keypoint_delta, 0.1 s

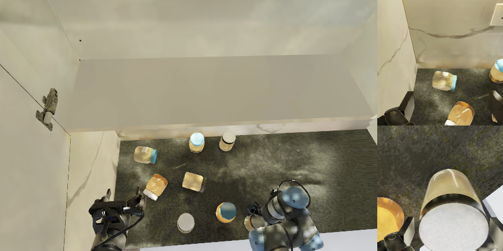R 350 1012 101, -13 98 -16, 75 0 -66, 87. L -188 690 164, -7 55 83, 100 0 8, 87. Camera 1109, 3 86 51, 100 -3 0

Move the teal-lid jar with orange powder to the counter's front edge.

R498489504496499500505498497
